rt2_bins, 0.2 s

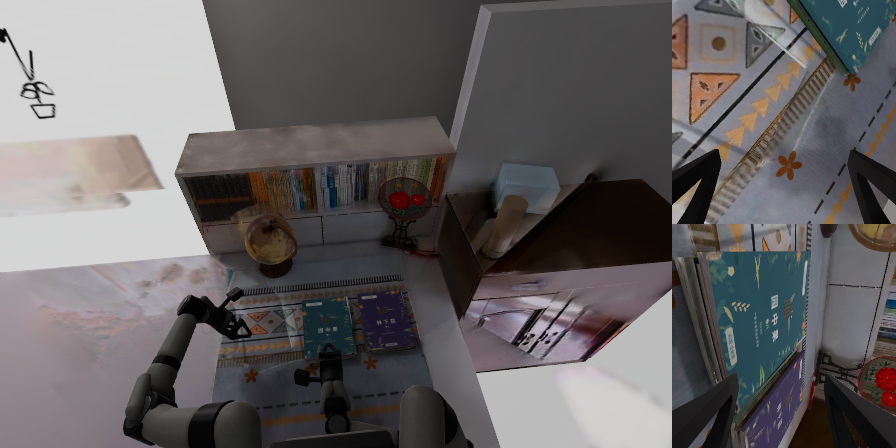R 379 -2 110, 89 4 -46, 46 -1 89, 61. L 474 278 142, -2 -58 -82, -64 -62 45, 89. Camera -113 -13 1204, 70 -4 -71, -8 -100 -3

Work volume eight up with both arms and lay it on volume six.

0 127 127 136 129 127 127 82 128 128 128 128 128 128 2
